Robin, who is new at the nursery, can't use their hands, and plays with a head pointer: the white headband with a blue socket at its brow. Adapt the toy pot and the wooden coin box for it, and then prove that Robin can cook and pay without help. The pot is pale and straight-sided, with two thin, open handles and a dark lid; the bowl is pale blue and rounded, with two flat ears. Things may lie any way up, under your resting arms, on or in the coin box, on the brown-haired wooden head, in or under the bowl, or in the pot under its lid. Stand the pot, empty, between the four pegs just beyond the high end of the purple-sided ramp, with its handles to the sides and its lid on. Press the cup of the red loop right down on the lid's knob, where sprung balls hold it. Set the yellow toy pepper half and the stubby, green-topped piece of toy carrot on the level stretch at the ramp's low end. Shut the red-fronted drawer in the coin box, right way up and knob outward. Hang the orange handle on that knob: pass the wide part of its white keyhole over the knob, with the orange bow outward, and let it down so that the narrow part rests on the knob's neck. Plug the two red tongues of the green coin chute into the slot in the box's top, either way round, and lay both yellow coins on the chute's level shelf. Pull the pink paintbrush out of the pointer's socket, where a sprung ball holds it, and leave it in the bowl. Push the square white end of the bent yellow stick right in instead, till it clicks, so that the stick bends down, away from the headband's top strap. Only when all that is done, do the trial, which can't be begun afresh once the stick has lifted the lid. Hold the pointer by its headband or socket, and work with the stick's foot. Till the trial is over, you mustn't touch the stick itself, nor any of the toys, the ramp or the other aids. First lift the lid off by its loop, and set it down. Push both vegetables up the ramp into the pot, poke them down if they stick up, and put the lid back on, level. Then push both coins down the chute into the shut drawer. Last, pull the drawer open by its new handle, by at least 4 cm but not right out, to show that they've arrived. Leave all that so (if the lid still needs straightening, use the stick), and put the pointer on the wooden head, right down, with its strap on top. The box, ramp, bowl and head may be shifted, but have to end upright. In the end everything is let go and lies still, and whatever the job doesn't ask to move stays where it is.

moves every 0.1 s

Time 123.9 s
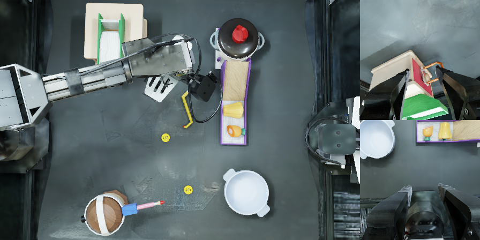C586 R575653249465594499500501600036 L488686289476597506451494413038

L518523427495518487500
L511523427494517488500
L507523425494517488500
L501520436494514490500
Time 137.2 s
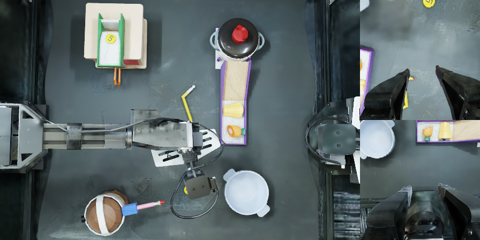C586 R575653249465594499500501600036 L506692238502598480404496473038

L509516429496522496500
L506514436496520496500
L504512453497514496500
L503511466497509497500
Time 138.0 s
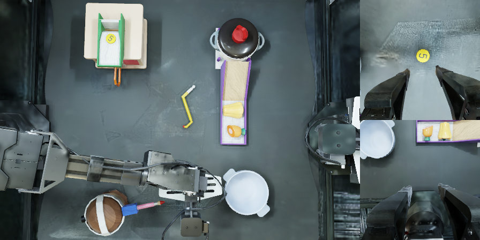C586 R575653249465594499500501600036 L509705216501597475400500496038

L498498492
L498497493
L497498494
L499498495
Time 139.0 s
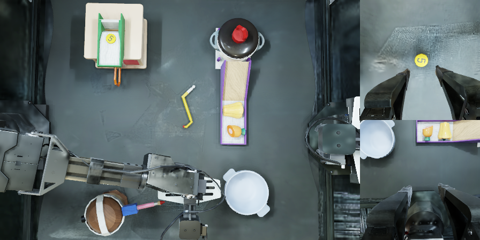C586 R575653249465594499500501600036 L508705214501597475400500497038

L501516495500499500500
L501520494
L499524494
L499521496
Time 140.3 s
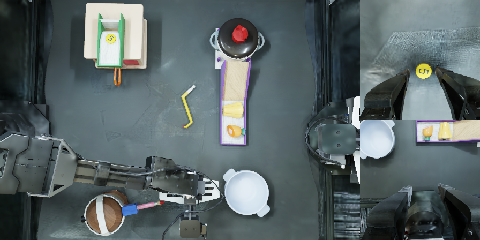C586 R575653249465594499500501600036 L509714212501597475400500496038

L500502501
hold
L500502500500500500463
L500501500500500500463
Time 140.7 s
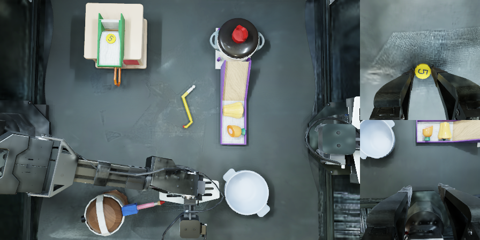C586 R575653249465594499500501600036 L509714212501597474400500496024

L501501501500500500477
L500502500500500500477
L500501501500500500477
L499502501
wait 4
L499502501
hold
L500488501
L500476501
L501471503500499500490
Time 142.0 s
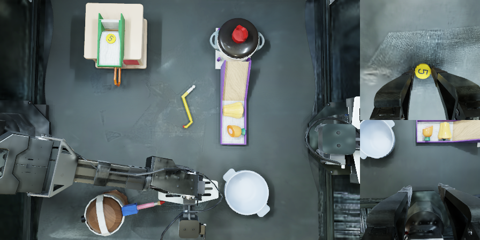C586 R575653249465594499500501600036 L507713213498597475400497497024

L505466506500498498490
L508463517499496496490
L509463530499494496490
L507461549500491496490
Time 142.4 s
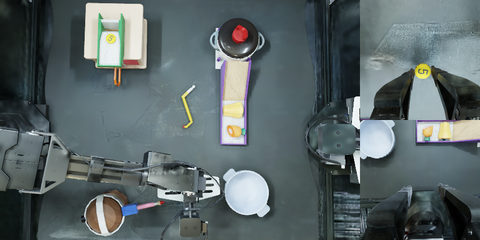C586 R575653249465594499500501600036 L508705218500597474400498494024

L503462563500489497490
L497462571500488498490
L493462573500487498490
L487463573500486498490
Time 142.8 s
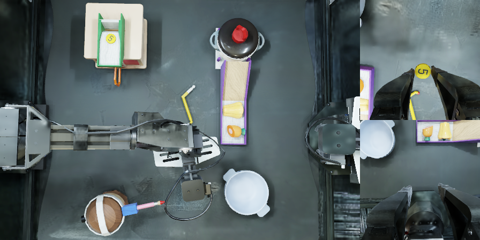C586 R575653249465594499500501600036 L506695240504597475402499479024

L483464572500487498490
L478465569501487498490
L474465569501486499490
L468466566501486499490
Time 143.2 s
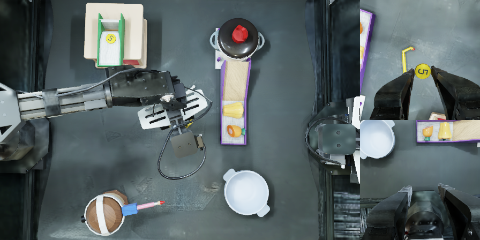C586 R575653249465594499500501600036 L499685264508597476407499464024

L464467564500486499490
L460468562501486499490
L456469559501485499490
L451471555501485499490
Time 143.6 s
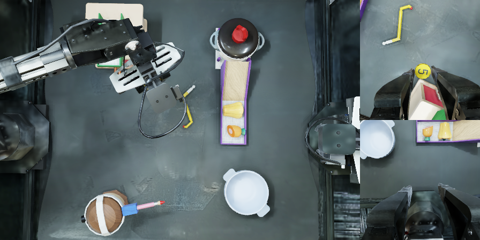C586 R575653249465594499500501600036 L485676285513597478414500449024

L447472552500485499490
L447475546500486500490
L447477540500486500490
L457484528501489500490
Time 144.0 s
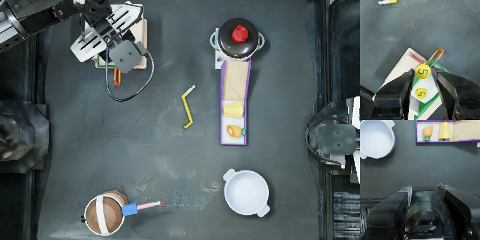C586 R575653249465594499500501600036 L467668300517597480424500435024

L465489520501491500490
L476498512500494501490
L485503508500496500490
L492514504
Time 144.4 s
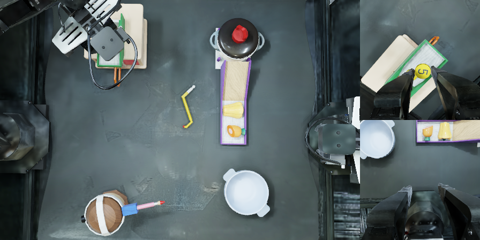C586 R575653249465594499500501600036 L460669304517597481428499430024

L495521503
L497514502
L498507502
L498502502
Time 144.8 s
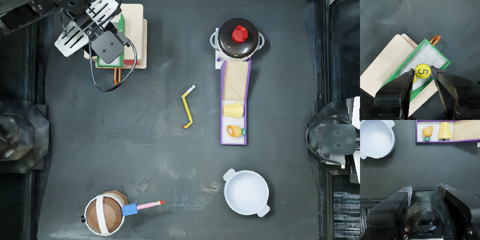C586 R575653249465594499500501600036 L459673304518597482429500430024

L499501502
L498500502
L499499502
L499501502
L499501501
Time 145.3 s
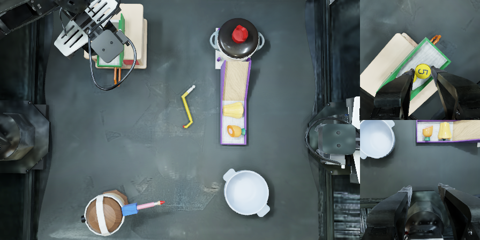C586 R575653249465594499500501600036 L459673304518597482429500430024

hold
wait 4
L501506500501500505490
L501512500502500509490
L502512499502501507490
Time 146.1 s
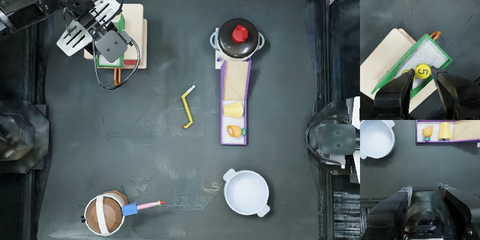C586 R575653249465594499500501600036 L458676305512598482430496429024

L505508498501502503490
L504504499
L504501499
L503499499
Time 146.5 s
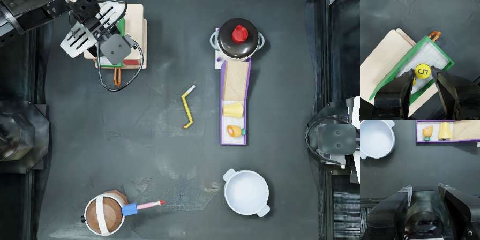C586 R575653249465594499500501600036 L458678305510598482430494429024

L503499499
L503499499
L503499499
L503498499
L502498500
L502498500
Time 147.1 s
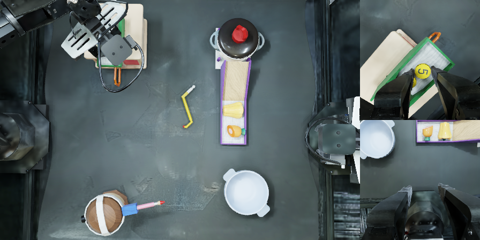C586 R575653249465594499500501600036 L459678304510598483429495430024

hold
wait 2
L500500500500500500514
L500500500501500500505
L497486503
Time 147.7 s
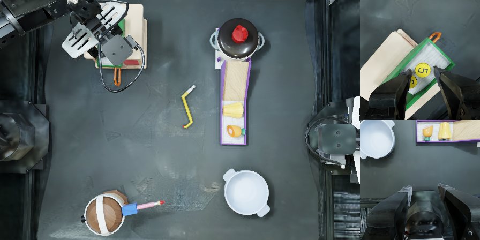C586 R575653249465594499500501600036 L459677304510598483429495430030

L495470506500500500500
L494462507
L493462508
L497472502501496501500
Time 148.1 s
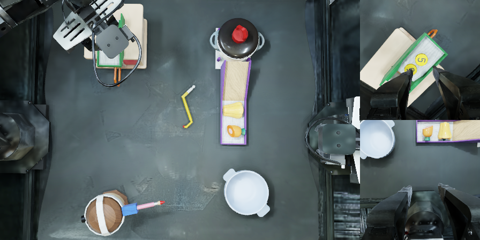C586 R575653249465594499500501600036 L459667306509598483429494430029

L501480495502495502500
L510491479504491504500
L519497465506489505500
L525504448508485505500
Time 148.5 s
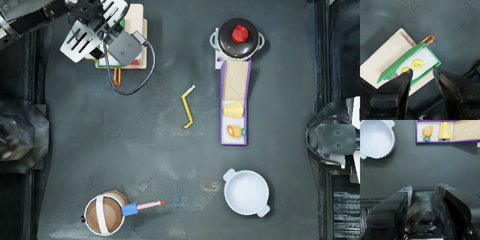C586 R575653249465594499500501600036 L463665299505599489441494420029

L526509438510482505500
L523511432512481502500
L519511430513481500500
L513510429512482495500
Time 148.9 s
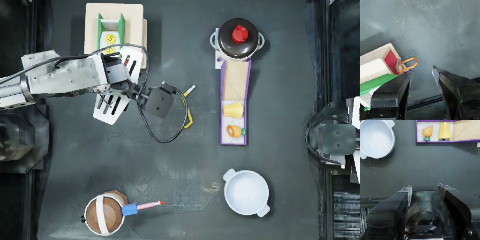C586 R575653249465594499500501600036 L473668274503600504464505407029

L509509430512482493500
L504508430510483489500
L501507429508484487500
L496505429505486484500
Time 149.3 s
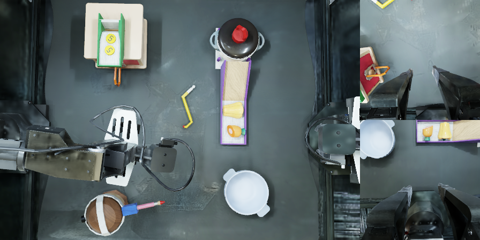C586 R575653249465594499500501600036 L475671248514597517490519402029

L491505429502487483500
L486504432499488481500
L482504432496489481500
L478504437493492482500
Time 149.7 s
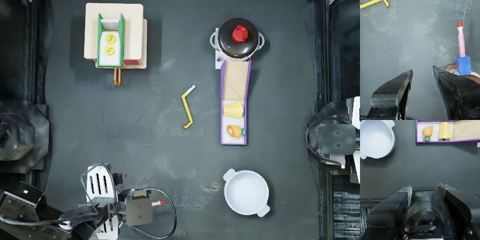C586 R575653249465594499500501600036 L471672222533593519512515402029

L475503441492494483500
L479503455492496487500
L483505466493497490500
L492508484496498494500
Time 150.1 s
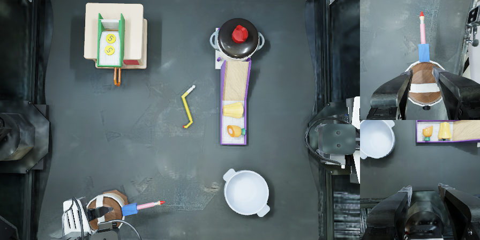C586 R575653249465594499500501600036 L464673204546588511520502402029

L498510492498499496500
L505518502
L511524507
L508520507
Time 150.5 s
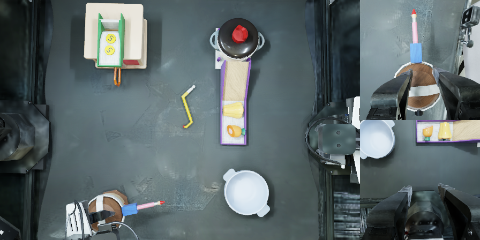C586 R575653249465594499500501600036 L465678202548587509520499402029

L506512509
L503506508
L502505509
L502505509
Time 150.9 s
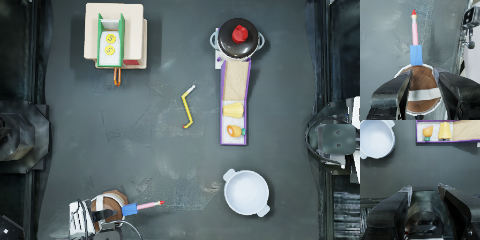C586 R575653249465594499500501600036 L466679202548587509520499402029

L501505509
L501504506
L501502503
hold
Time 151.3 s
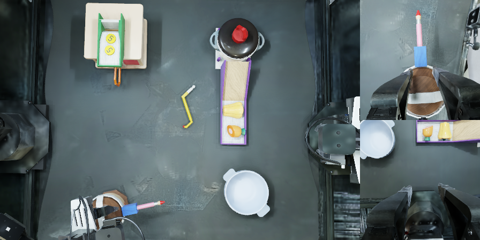C586 R575653249465594499500501600036 L466680204548587510521500402029

hold
hold
hold
L500500500500500500520
L500500500500500500520
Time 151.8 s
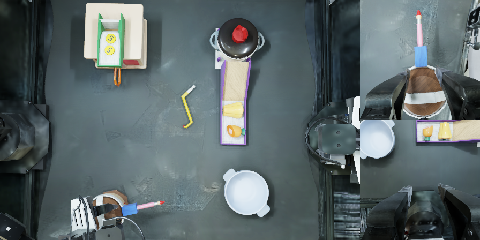C586 R575653249465594499500501600036 L466680204548587511521501402042

L506510502500500500511
L512521502
L513524503
L512522503
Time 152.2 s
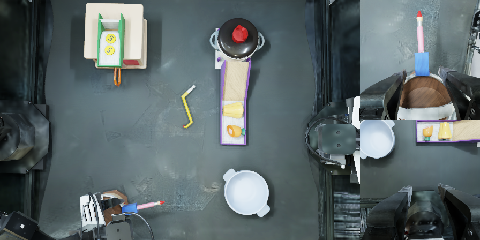C586 R575653249465594499500501600036 L470686205548587511521501402048

L510517502
L508513501
L505507500
L501503500
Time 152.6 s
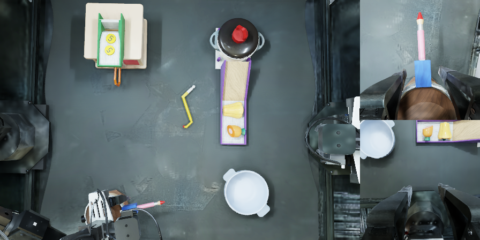C586 R575653249465594499500501600036 L472691205548587511520501402048

hold
hold
hold
hold
L500500499500500499460
